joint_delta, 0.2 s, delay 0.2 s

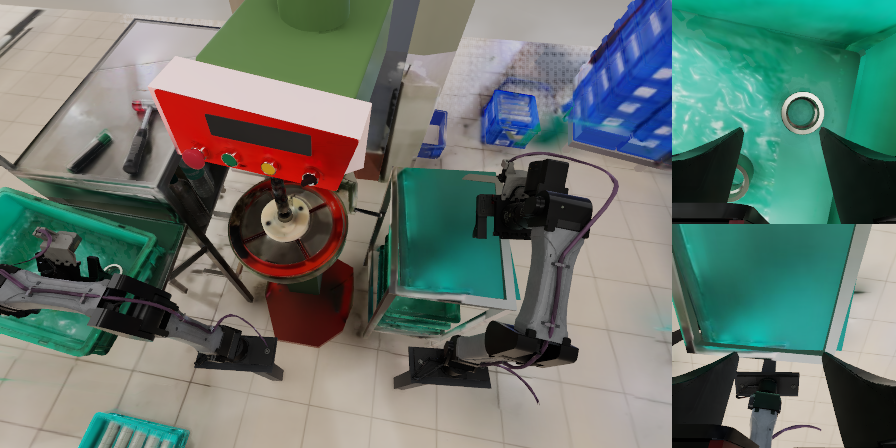R joints -10 85 111 -88 -5 -10, 269 -351 307, 48 0 -88, 2 -100 1, 87. L joints 86 104 105 -82 49 87, 127 661 220, 76 5 -65, -2 -99 -10, 78. Camera -126 21 976, 51 2 -86, 6 -100 1

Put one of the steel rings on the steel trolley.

L510544543431519637499
